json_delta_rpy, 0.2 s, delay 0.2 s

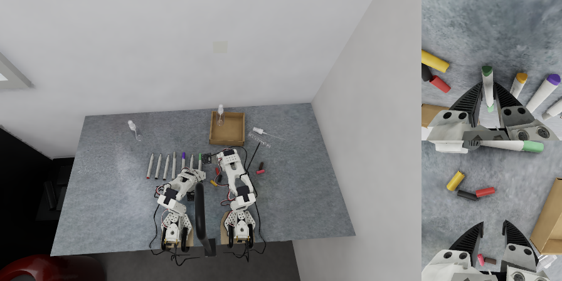R 205 -73 74, 17 3 -99, 99 2 17, 24. L 180 40 14, 35 -16 -92, 7 99 -14, 11. Camera -135 -18 891, 48 0 -88, -4 -100 -2

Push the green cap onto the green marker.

{"right": {"position": {"x": -9.6, "y": 8.8, "z": -5.9}, "rotation": {"roll": -2.6, "pitch": 2.0, "yaw": 20.9}}, "left": {"position": {"x": 1.4, "y": -2.8, "z": 4.3}, "rotation": {"roll": -0.1, "pitch": -0.2, "yaw": 0.0}, "grip": 0.23}}
